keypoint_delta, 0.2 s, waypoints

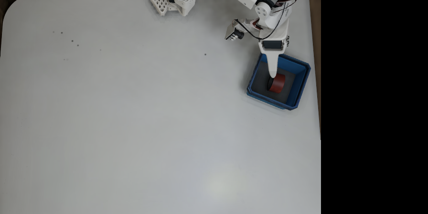R 225 607 219, 35 90 -27, 27 18 95, 50. Camera 723, -1 98 19, 100 1 0

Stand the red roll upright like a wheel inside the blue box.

done
